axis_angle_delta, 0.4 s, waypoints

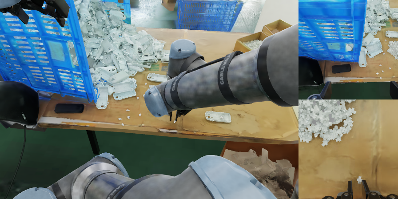R 455 -32 30, 0 0 -100, -3 -100 0, 18. L 371 308 441, 49 3 -87, 0 -100 -3, 88. Camera -119 2 714, 69 7 -72, 11 -99 1

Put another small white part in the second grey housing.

right position: 0.2 -0.5 0.0; rotation: 0.15 0.99 -0.06 0.1; gripper: 1.8
